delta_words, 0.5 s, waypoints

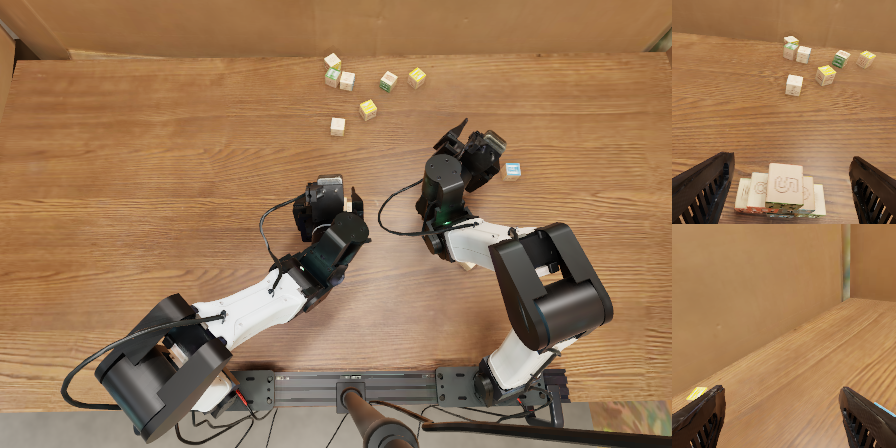R 273 734 428, 56 10 82, 79 22 -56, 72. L -7 764 321, 3 42 91, 100 -10 2, 72. Camera 893, 0 95 32, 100 0 0

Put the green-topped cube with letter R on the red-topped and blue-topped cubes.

R near 1 tipaway 0 open 1 L left 126 up 9 away 47 tipaway 1 ccw 19 tipright 1 open 1
